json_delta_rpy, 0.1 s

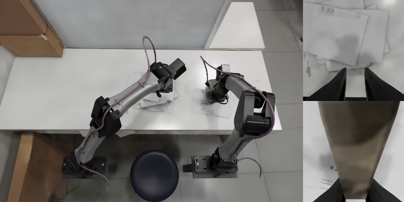R 324 -335 30, -2 1 -100, 17 -98 -1, 23. L 350 -45 151, 30 1 -96, -1 -100 -2, 26. Camera -28 8 952, 36 -2 -93, -1 -100 1

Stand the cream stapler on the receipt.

{"right": {"position": {"x": 0.0, "y": 0.3, "z": 0.1}, "grip": 0.13}}
